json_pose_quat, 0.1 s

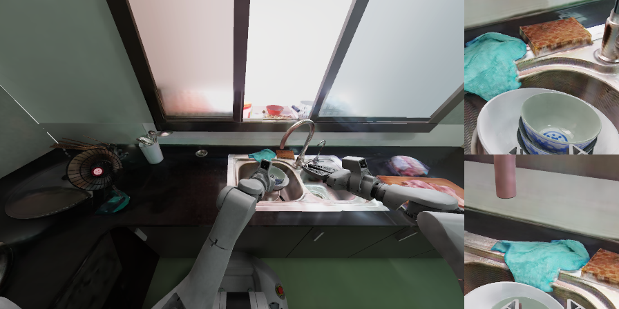R 508 -348 174, 84 37 -40, 41 -91 1, 28. L 517 -166 115, 73 -43 -53, -50 -87 3, 28. Base. Camera 53 25 615, 78 0 -62, 0 -100 0
{"right": {"position": [0.508, -0.348, 0.174], "rotation": [0.111, -0.816, -0.180, -0.538], "gripper": 0.028}, "left": {"position": [0.517, -0.166, 0.115], "rotation": [0.137, 0.847, -0.219, 0.466], "gripper": 0.028}, "base": [0.000, 0.000, 0.000]}

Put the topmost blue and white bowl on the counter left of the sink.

{"right": {"position": [0.509, -0.344, 0.169], "rotation": [0.116, -0.820, -0.193, -0.526]}, "left": {"position": [0.525, -0.168, 0.109], "rotation": [0.137, 0.848, -0.219, 0.462]}}
